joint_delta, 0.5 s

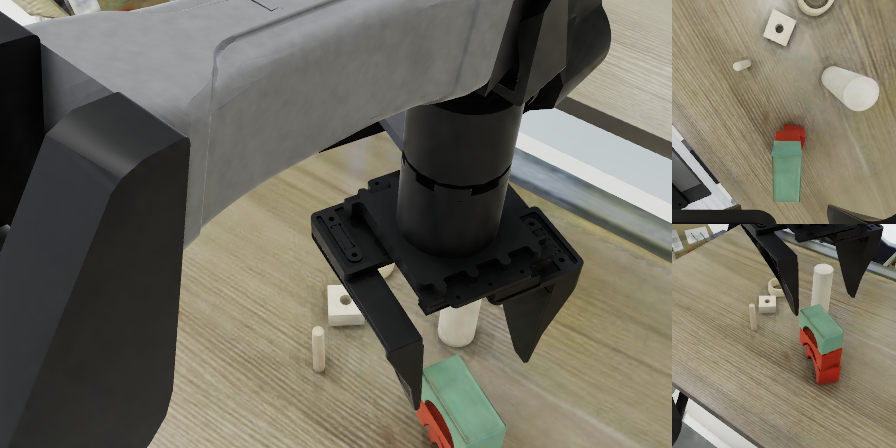R joints -4 90 76 -77 0 -67, 248 -60 129, -2 0 -100, 89 -46 -2, 74. Camera -40 -176 610, 52 39 -76, 60 -80 0

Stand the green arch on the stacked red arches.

R501504518491502501499
